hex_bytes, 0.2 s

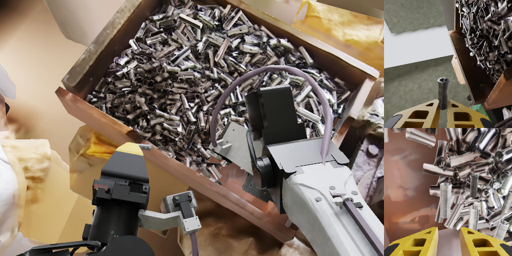R 136 652 192, 14 95 28, 48 -32 82, 19. L -82 533 179, 11 17 98, -18 97 -15, 5. Camera 702, 0 93 37, 100 0 0

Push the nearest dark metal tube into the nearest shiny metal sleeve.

8127F88858157DF833CC6800800800800800800FFF
